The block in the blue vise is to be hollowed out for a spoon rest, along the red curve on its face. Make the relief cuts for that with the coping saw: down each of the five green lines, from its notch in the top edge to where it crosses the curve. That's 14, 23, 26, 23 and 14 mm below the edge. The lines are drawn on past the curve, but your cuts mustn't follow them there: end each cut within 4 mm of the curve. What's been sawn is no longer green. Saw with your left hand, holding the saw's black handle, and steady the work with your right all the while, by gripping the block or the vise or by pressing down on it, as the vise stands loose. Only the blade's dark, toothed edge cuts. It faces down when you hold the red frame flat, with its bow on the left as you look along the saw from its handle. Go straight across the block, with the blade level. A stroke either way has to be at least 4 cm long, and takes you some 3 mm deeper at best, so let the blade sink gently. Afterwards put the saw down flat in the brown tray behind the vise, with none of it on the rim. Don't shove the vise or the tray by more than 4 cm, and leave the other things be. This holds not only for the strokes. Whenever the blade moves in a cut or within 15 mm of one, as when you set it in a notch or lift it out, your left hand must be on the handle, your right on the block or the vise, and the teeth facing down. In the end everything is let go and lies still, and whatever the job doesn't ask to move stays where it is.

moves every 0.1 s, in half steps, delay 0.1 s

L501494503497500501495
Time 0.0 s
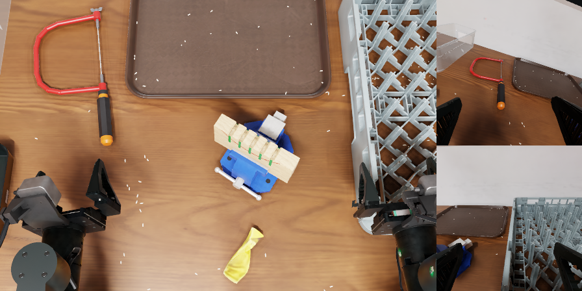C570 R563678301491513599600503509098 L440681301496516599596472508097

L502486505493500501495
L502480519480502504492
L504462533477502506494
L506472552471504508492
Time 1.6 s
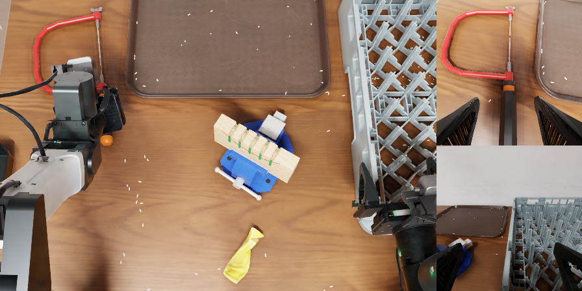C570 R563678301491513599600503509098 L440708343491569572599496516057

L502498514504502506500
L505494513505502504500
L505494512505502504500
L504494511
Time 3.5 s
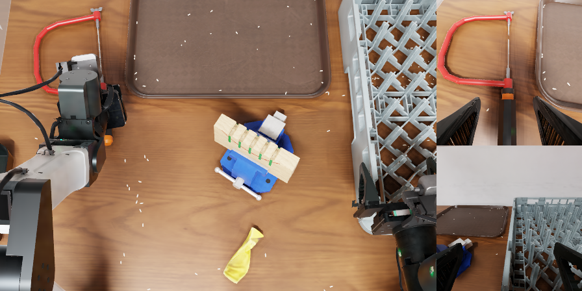C570 R563678301491513599600503509098 L441709346490566575599498515056

L493564492494502499500
L495564487494502499500
L495550482494502499500
L494548475492500498500
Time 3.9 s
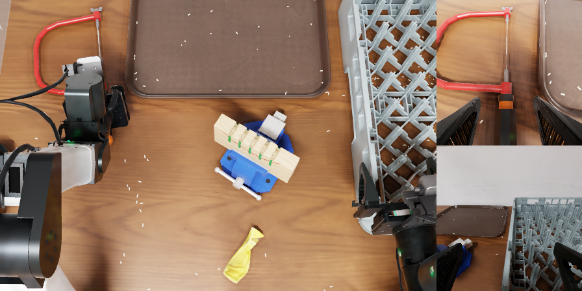C570 R563678301491513599600503509098 L441715349490564576599499514056

L494534475492500498500
L494528477492500498500
L494524477492500498500
L494524477492500498500
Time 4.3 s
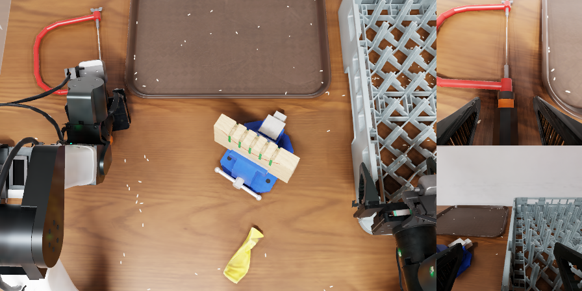C570 R563678301491513599600503509098 L441718349490565576599499514056

L494524477492500498500
L494524477492500498500
L495518482494500499500
L496512489
L498506495
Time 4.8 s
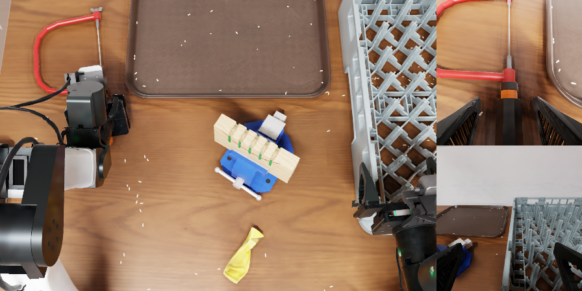C570 R563678301491513599600503509098 L440720347490567574599499514056

L499502497
hold
hold
hold
L500500500500500500460
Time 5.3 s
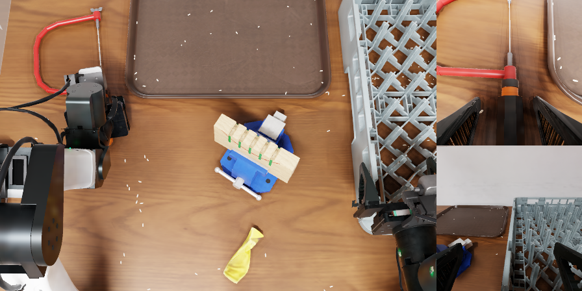C570 R563678301491513599600503509098 L440720346490567573599499514056

L500500500500500500460
L500500500500500500467
L500500500500500500477
L500500500500500500477
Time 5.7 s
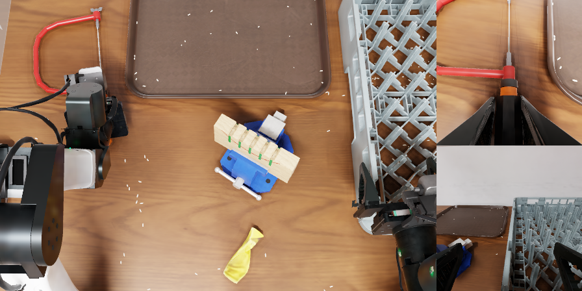C570 R563678301491513599600503509098 L440720346490567574599499514024

L500500500500500500477
R497492501499498497494 L502482501
R493486501498494495494 L505466504
R480474504493486488490 L530426502500504500490
R469456505493476483493 L554388504503510499490
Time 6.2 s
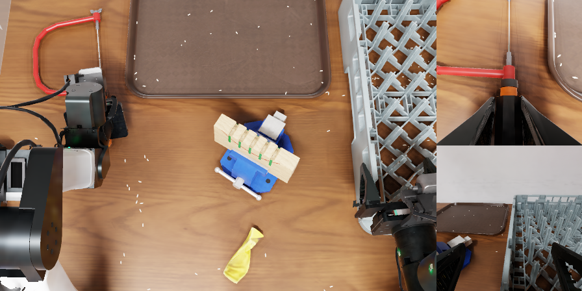C570 R563679302490516598600502509091 L440720344490570571599500514024

R459454507494468481490 L586366497507514499490
R450466507492462480493 L609352500516518499490
R446482505491460482491 L619348494521518499490
R445486504491458482494 L617354484523516498490
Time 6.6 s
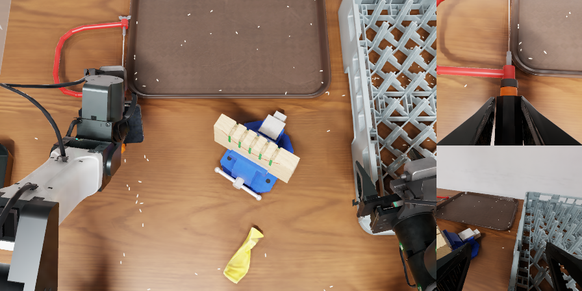C570 R558677303479525594597495523078 L454709337498576565600501502024

R444492501492456485490 L612364468523516498490
R442496500494456486493 L609372455521514497490
R439500497493454488490 L603376444521516497490
R438502494495452488493 L601376438523516494490
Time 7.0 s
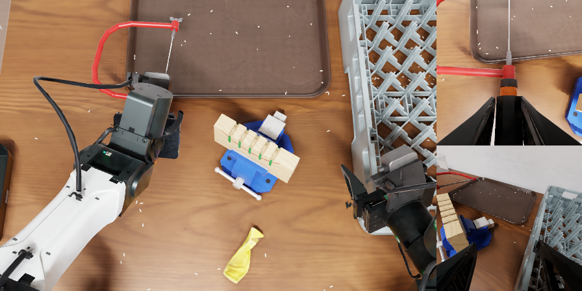C570 R551680303464537586591491542065 L473696326506577564599503486024

R439502492495452491500 L593378428524516492490
R439504492495452493500 L588382421525516490490
R442504492494450495500 L579386412524518487490
R444504492495450497500 L573390405523520485490
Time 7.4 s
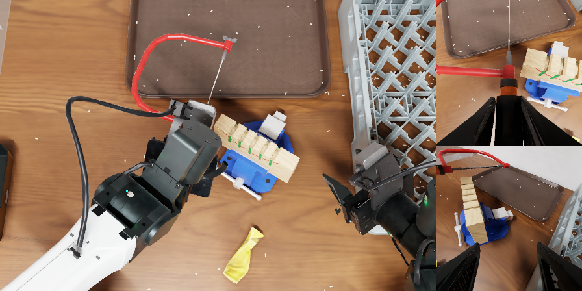C570 R544686302449546573579492560060 L488686309517575564595505469024

R445506493496450500500 L564402397522522482490
R449508495496452503500 L556410394521522479490
R456502499498458504500 L539440410519518480490
R465496503503464504500 L525468426515514483490
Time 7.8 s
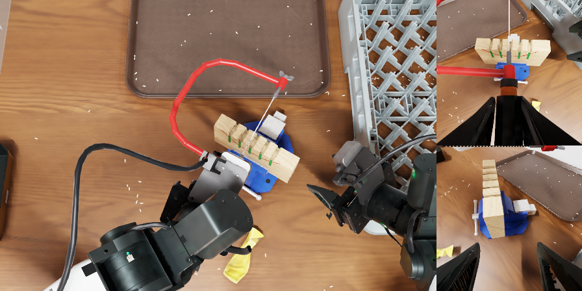C570 R538693301436554555565500576060 L499677288533571562586504450024

R473482509509474504500 L507496459511504487490
R480480510509480504500 L500506482509496491490
R485478508509486504500 L497494501509492491490
R488476510509490504500 L497482505509492491490
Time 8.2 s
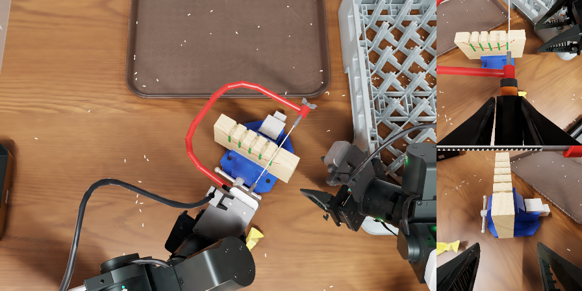C570 R535695301431555547557502582060 L502679280539569561583503444024

R489474508509492504500 L499474506508492488490
R490476511509494504500 L499474506508494488490
R490476511507494504500 L500474504507494490490
R493476510507494504500 L500480504505496494490
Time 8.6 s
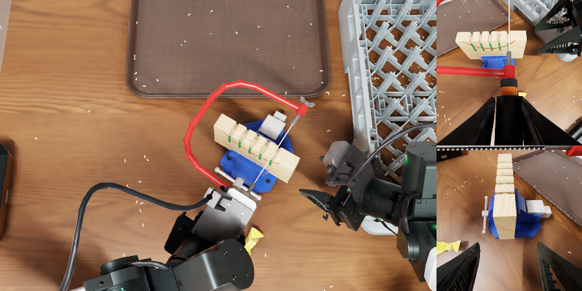C570 R535695301430554546555501583060 L501678280539568562583502445024

R493482505505494503500 L501488503504496495490
R495490502 L501490503
R497496501 L502492501
L502496501
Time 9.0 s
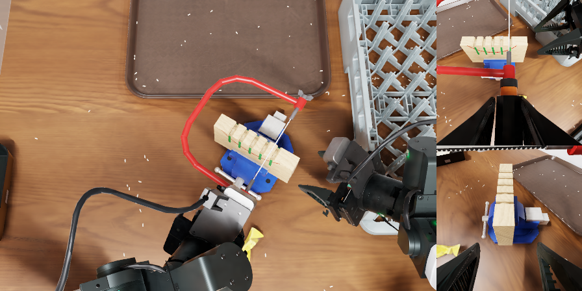C570 R534692302428552546553499585060 L501677281539565565585502447024

hold
hold
hold
R495506502 L501502498
R487512505 L501506498497502501490
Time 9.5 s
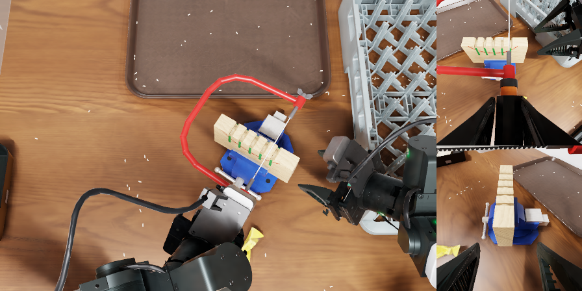C570 R534692302428552546553499585060 L501676281540565565585501447024

R471522513500502500493 L498518495494500504490
R465534516496504500493 L497528492493500505490
R468548511487508498493 L496536489490500506490
R475556506483512498500 L495544488489502508490
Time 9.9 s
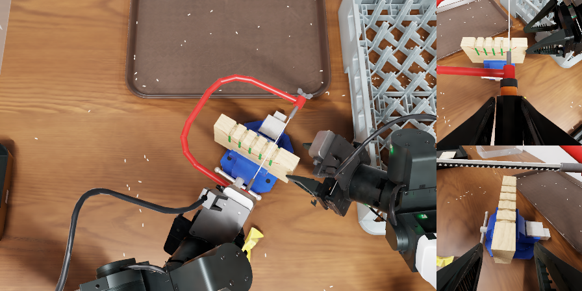C570 R527692306425548545549494587053 L501677281540565565585501447024

R487548500486512497494 L494542490489502508490
R495546496486512497500 L496536489489502508490
R504536493487510498500 L497528492493502505490
R507532490490510497500 L497524492493502505490
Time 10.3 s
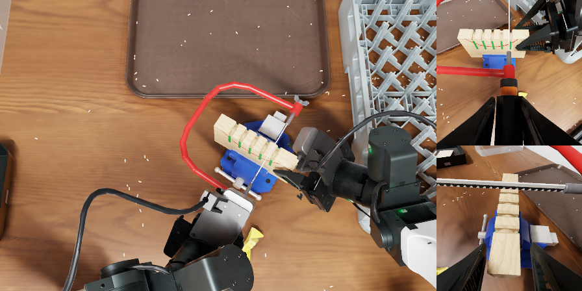C570 R523695308425549545550496587046 L501680280538567563585501448024

R508528488490508497460 L497520492493502505490
R509526487490508497460 L499518493494502504490
R512526490493508496474 L499518493494504504490
R512526490493508496474 L499518493496504505490
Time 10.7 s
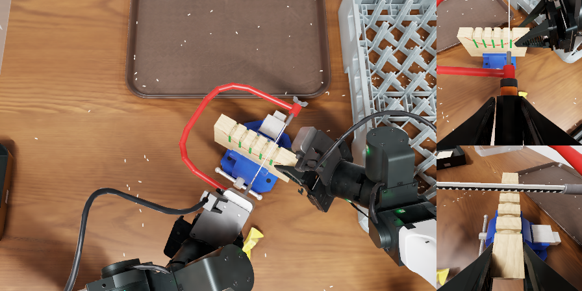C570 R523695308425549545550498586027 L501680280538568563585501448024

R512526490493508496474 L498518495496502505490
R512526490494506495490 L497514496
R510526489494504495490 L498508499
R510524489494504495490
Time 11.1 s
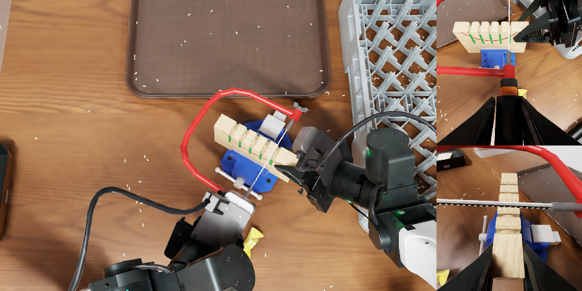C570 R523695308425549545551499586027 L501682279538570561585501447024

R510524489494504495490
R510524489494504495490
R510524489494504495490
R510524489494504495490
R510524489494504495490
R504512495497502496490 L500516500
R500500500500500500490 L500534500
L500546500
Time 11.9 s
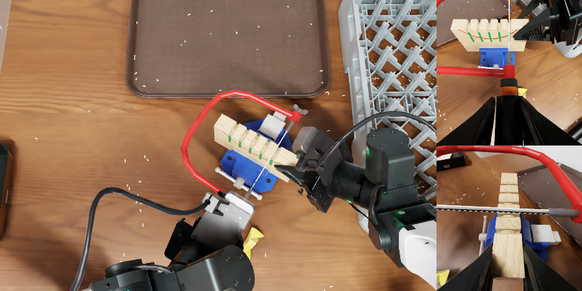C570 R523695308425549545551499586027 L501684279538570561585501447024

L498550499
L498536499
L498526499
L519510525
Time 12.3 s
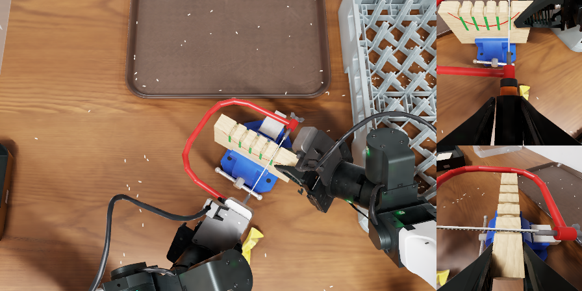C570 R523695308425549545551499586027 L501692279538570561585501447024

L535506546
L531502542
L537486547
L543480557499506502490
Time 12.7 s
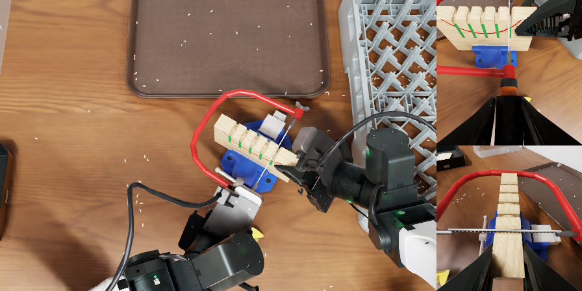C570 R523695308425549545551499586027 L505693285536570562586501448024

L540480551
L510498507500506500490
L484514470501506498490
L475520461
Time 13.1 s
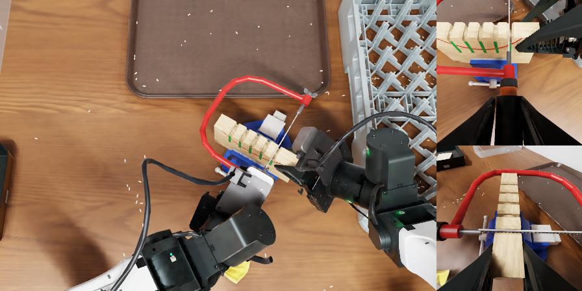C570 R523695308425549545551499586027 L508693290536570561585502448024

L465514445
L459510433
L467508444
L485474472
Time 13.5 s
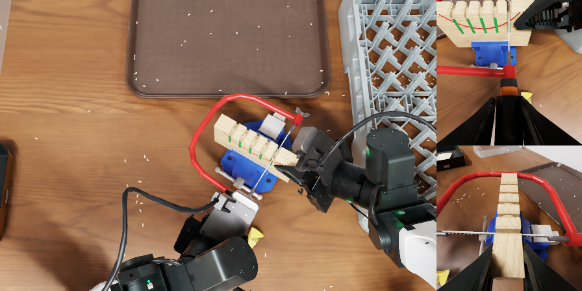C570 R523695308425549545551499586027 L502694281538569561584502446024

L492446489
L502442496
L513424504502498492490
L518412509503498490490
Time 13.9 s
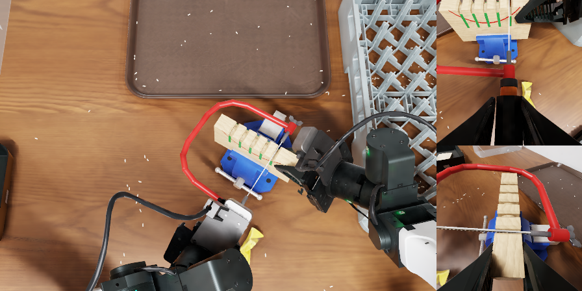C570 R523695308425549545551499586027 L499691278535573559584504445024

L521414512503496488490
L510436529505496485490
L497462538503496488490
L491472540504498491490
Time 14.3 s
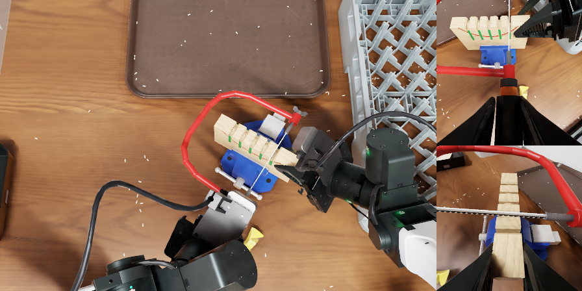C570 R523695308425549545551499586027 L500683280535572560585502447024

L496484518504502493490
L498494499503506495490
L495504491
L494508490
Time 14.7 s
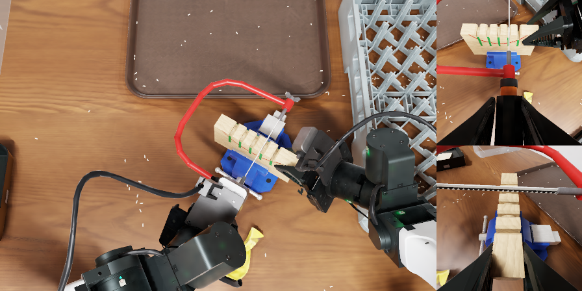C570 R523695308425549545551499586027 L498683283536571561586500448024

L495506491
L496504494
L497502492
L500502491
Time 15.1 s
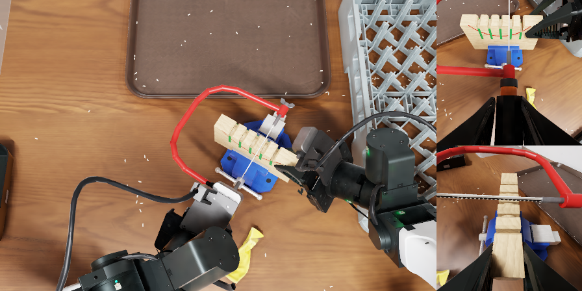C570 R523695308425549545551499586027 L497686282536571560585501448024

L503496495
L504492497
L504488500
L504488500
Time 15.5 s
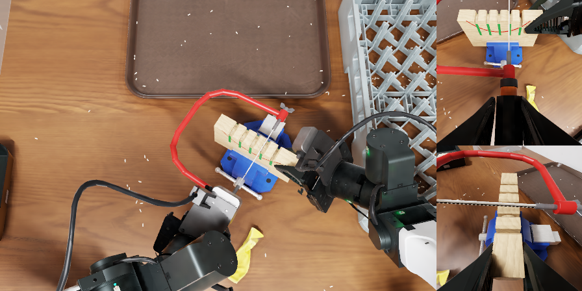C570 R523695308425549545551499586027 L496687281537571560585501447024

L503488499
L504488500
L502490501
L501494503
L499496502
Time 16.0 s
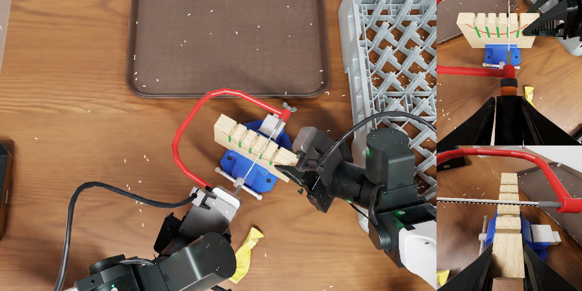C570 R523695308425549545551499586027 L497686281538570560585500447024

hold
hold
hold
L499512502
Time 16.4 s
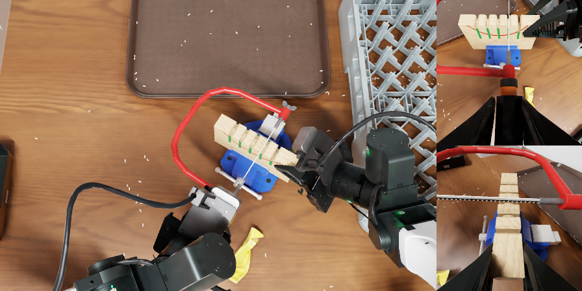C570 R523695308425549545551499586027 L497685281538570561585500447024

L499524502
L496538500
L494542499
L496538500
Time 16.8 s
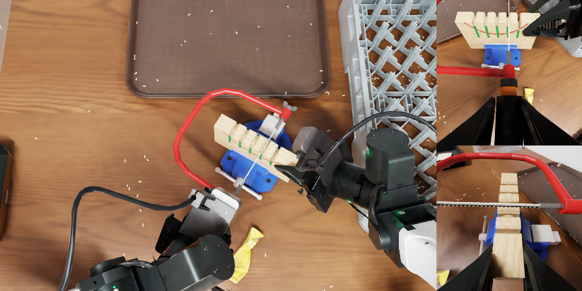C570 R523695308425549545551499586027 L497688281539569561585499447024

L496532500
L512522526497498505490
L526512551
L524508547497500505490
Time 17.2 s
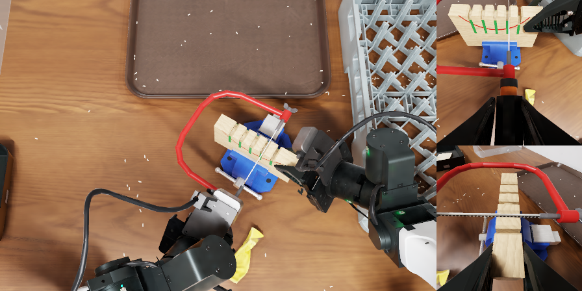C570 R523695308425549545551499586027 L498692283539568562585499448024

L530492553
L534486563
L530484557
L506502510
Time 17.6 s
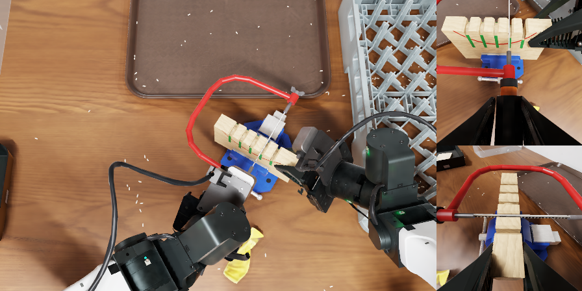C570 R523695308425549545551499586027 L503693292538570561586499448024

L486516469
L480522459
L469518445
L460512436
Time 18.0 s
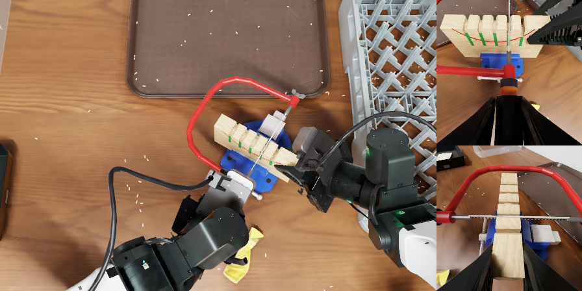C570 R523695308425549545551499586027 L502693289538569562585500447024

L465508449
L497504501
L523506545
L523506545
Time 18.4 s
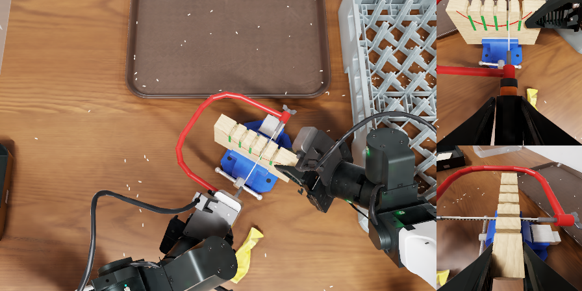C570 R523695308425549545551499586027 L498694283538568562585500448024

L530492553496504503490
L534486563
L530488557
L506504510
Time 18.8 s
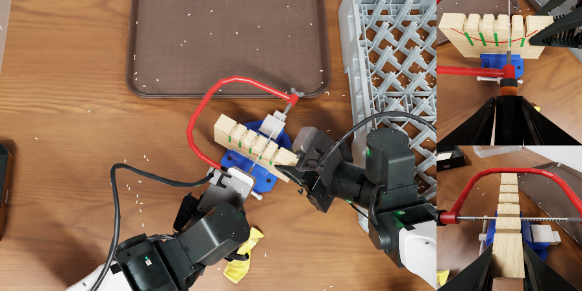C570 R523695308425549545551499586027 L503694292538569561586499448024

L486516469
L480522459
L468518447
L460510436
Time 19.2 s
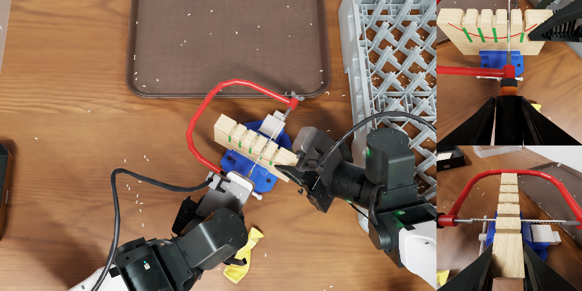C570 R523695308425549545551499586027 L501695289538569562585500447024

L466508448
L497506501
L523508545
L523508545
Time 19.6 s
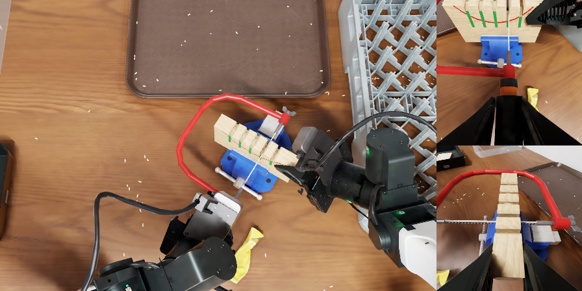C570 R523695308425549545551499586027 L498696283539568562585499448024

L530496553497504505490
L534488563
L529490554
L517466533
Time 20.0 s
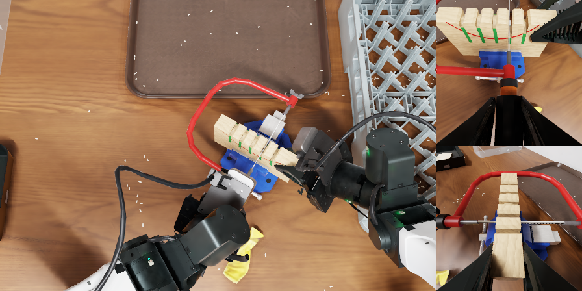C570 R523695308425549546551499586027 L503696292538569561586500448024

L509440518
L509410513
L510384512504500493490
L492408498505500489490
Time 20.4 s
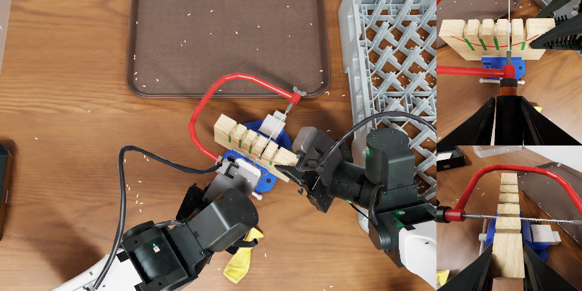C570 R523695308425549546551499586027 L503690292535573559585502447024

L474448485505500489490
L460486476
L462512473
L468522475
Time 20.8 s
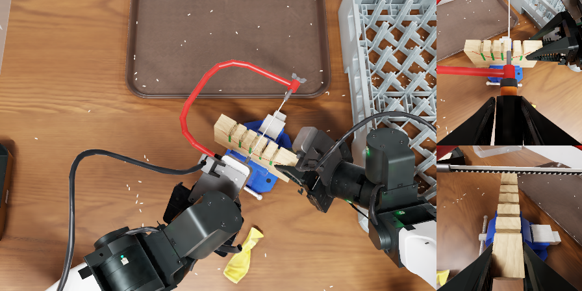C570 R523695308425549546551499586027 L500681290539569561585499447024

L473520478
L480516481
L484514483
L485514486
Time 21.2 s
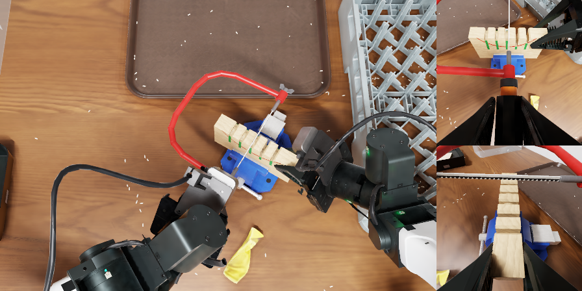C570 R523695308425549546551499586027 L495683287538569561585499447024

L486514484
L485514486
L486512487
L489510490
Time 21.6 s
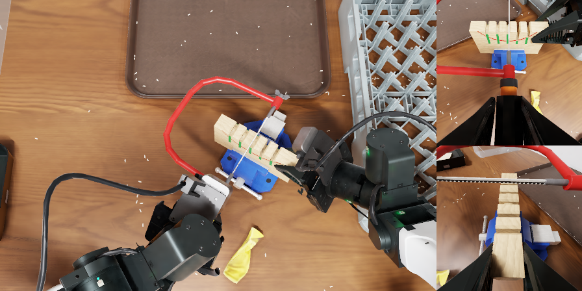C570 R523695308425549546551499586027 L494684285539569561585499447024

L494510495
L495508496
L495508496
L497508496
L496508498
L496506498
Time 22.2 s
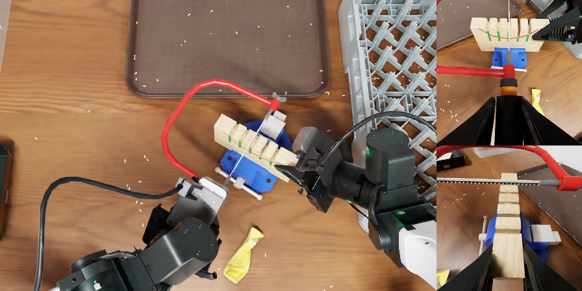C570 R523695308425549546551499586027 L493685284538569561585499447024

L496506498
L498504499
hold
hold
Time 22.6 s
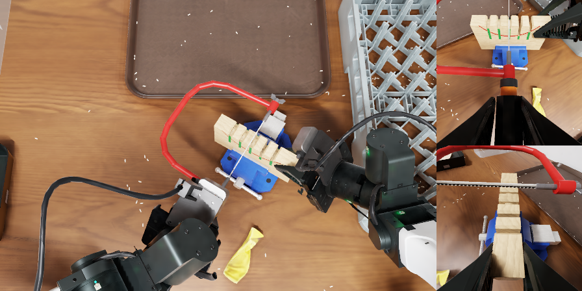C570 R523695308425549546551499586027 L492685284538570561585500447024

hold
L500514500
L501526498
L503534499
L502532501
L504528502
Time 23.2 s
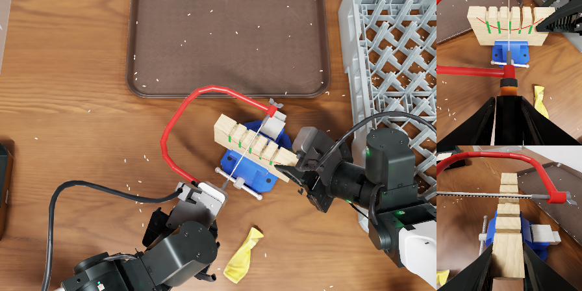C570 R523695308425549546551499586027 L492689284538570561585500447024

L502524501
L515512528
L528508552
L526504546
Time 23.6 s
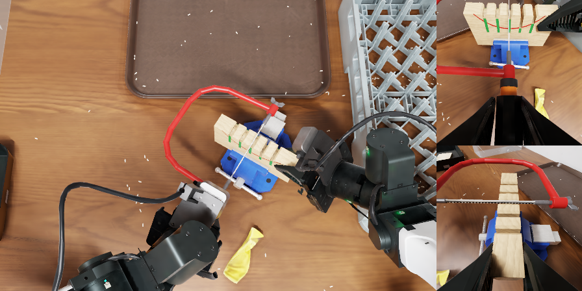C570 R523695308425549546551499586027 L494692286538569561585499448024

L529490554
L535480566
L532480558
L507496512
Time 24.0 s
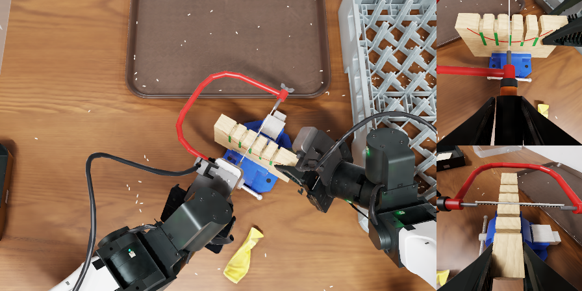C570 R523695308425549546551499586027 L498693294538571560585499448024

L487512471
L481518462
L470516447
L464508438
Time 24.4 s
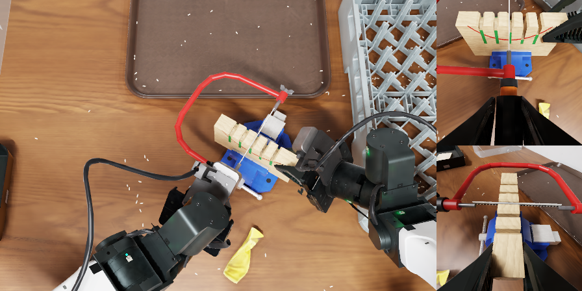C570 R523695308425549546551499586027 L497694291538570561585500447024

L470506447
L501500503
L525502545
L525502545
